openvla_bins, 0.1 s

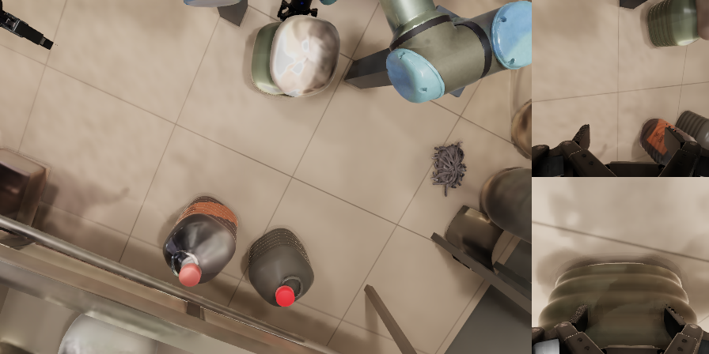R 111 -600 1323, -16 39 91, 98 19 9, 87. L -563 -341 813, 25 12 96, 84 46 -28, 87. Camera 1531, 5 22 -97

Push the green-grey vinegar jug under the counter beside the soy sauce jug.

128 127 129 128 128 128 255 128 128 128 128 128 128 253
